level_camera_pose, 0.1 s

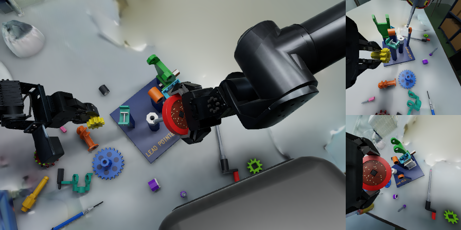R 13 649 166, -46 88 9, 21 20 -96, 96. L -220 730 190, 53 84 11, -76 54 -37, 22. Camera 907, 0 97 25, 100 0 0
R503662292454588509521520404096 L445683298553584511424554463022

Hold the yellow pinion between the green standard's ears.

R505664292449585512513522403070 L450678301558579519429560464000
